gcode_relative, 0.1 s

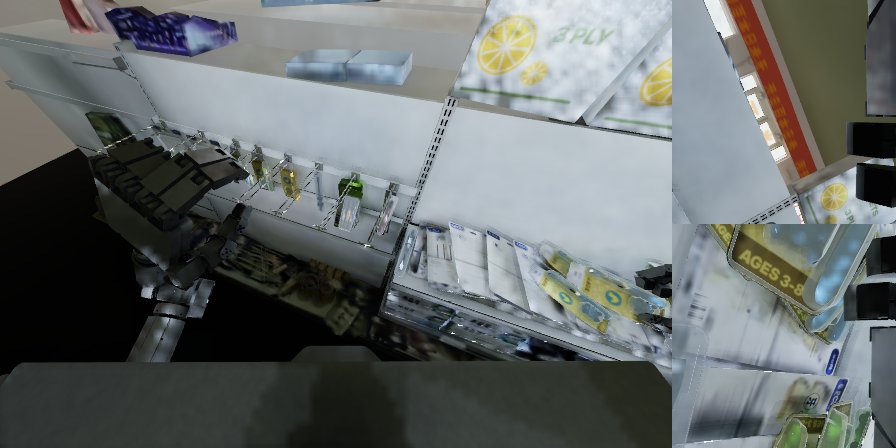R 222 -730 166, 23 7 -97, -66 75 -10, 39, tips -105 -35 153, -131 -99 141, -99 -108 140, -51 -80 42, -35 -101 42. L 328 174 420, 81 -54 -22, 33 11 94, 57, tips -108 50 146, -128 110 145, -104 127 148, -47 84 40, -28 103 41. Base. Camera 36 -1 687, 63 0 -77, 0 -100 0

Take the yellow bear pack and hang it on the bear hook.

T1 G91 G1 X0.0 Y0.0 Z0.0 A0.0 B0.0 C0.0 S29.5
T2 G91 G1 X0.0 Y0.0 Z0.0 A0.0 B0.0 C0.0 S55.7
